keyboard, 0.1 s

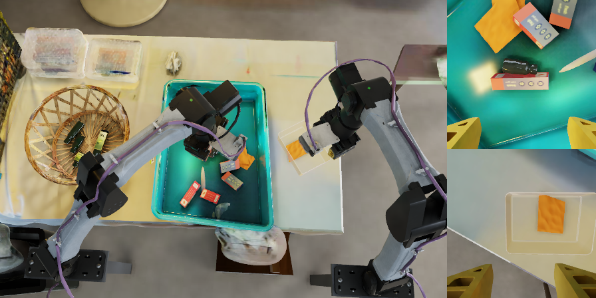R 258 962 318, -19 97 -12, -49 1 87, 43. L -36 991 337, 9 99 5, -49 9 -87, 62. Camera 1116, 0 95 30, 100 0 0

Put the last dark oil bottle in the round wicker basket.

R> x1 L> d1 f4 x1
